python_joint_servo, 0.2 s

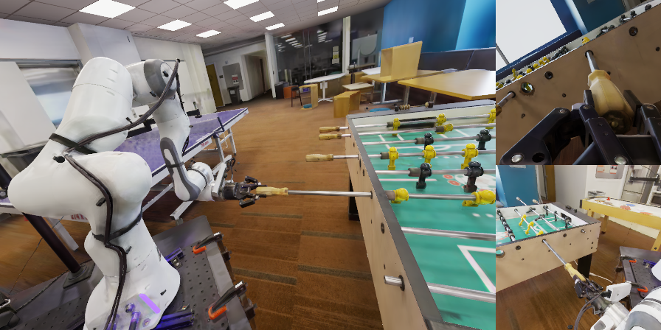R joints 60 46 -5 -128 -79 91 20, 437 153 77, 71 -70 4, -61 -64 -48, 37. Camera 170 -440 490, 32 85 -41, 89 -42 -19
arm.servo_j([1.044, 0.803, -0.079, -2.229, -1.372, 1.582, 0.344])
arm.gripper.move(0.037)

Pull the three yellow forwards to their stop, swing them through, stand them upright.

arm.servo_j([1.008, 0.791, -0.042, -2.225, -1.368, 1.585, -0.320])
arm.gripper.move(0.000)
